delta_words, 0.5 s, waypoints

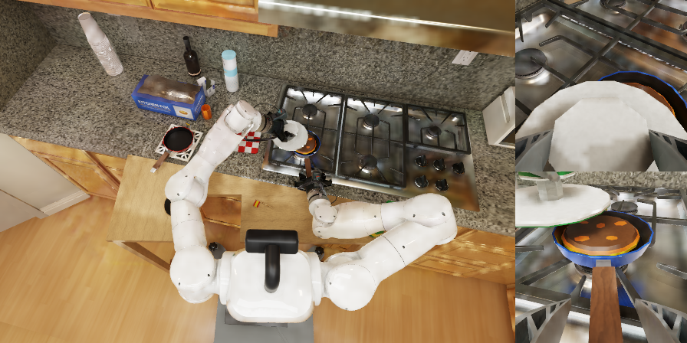R 201 1051 564, -5 41 91, 100 1 5, 50. L 125 985 723, 69 67 29, 38 0 -92, 64. Camera 1102, -1 88 47, 100 1 0

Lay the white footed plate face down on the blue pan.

R right 0 open 1 L right 42 down 1 near 7 cw 2 close 40
